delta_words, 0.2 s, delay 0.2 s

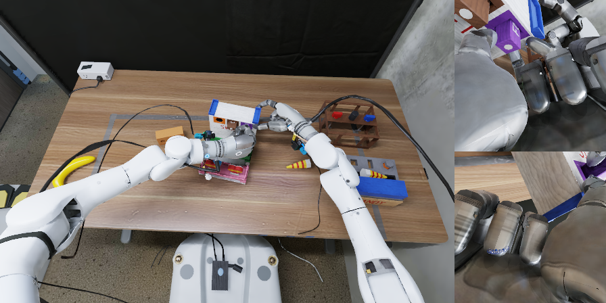R 114 708 501, -69 70 16, -23 0 -97, 64, tips -70 -129 231, -69 -207 231, -28 -145 132, -7 -147 129, 13 -153 122. L 67 730 465, 22 21 95, 97 -15 -20, 19, tips -64 153 216, -66 182 218, -33 152 123, -12 153 120, 8 159 113. Camera 848, 0 89 46, 100 0 0

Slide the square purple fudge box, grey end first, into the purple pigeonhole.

R right 1 up 1 near 1 tipaway 0 open 16t497507499i498494499 L right 3 up 1 near 1 open 23t495491502i496509502
